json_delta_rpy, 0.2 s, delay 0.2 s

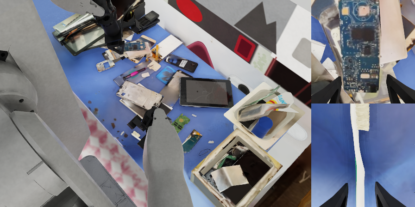R 300 -147 17, 0 4 -100, 99 13 0, 37. L 484 268 47, 17 -14 -98, -58 -82 2, 61. Camera 46 -424 939, 35 38 -86, 74 -67 0

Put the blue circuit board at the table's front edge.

{"right": {"grip": 0.40}}
